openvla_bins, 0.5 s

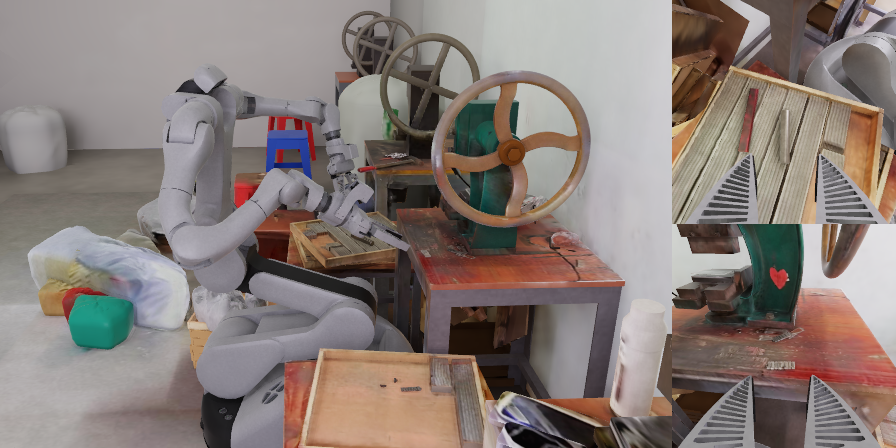R 177 47 1780, 85 42 33, 18 35 -92, 64. L 59 -81 2381, 27 96 0, -77 22 -60, 71. Camera 915, 0 -94 -34

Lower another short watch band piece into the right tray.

159 131 136 128 127 127 128 128 128 128 128 128 128 152
